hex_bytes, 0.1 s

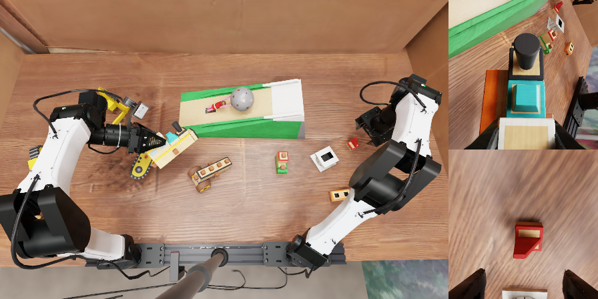R 456 759 312, 3 100 2, 48 0 -88, 51. L -181 660 256, 87 49 8, 46 -72 -53, 31. Camera 850, 0 95 33, 100 0 0

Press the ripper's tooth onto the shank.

7FB8038277FB7F680068A800800800800800800FFF
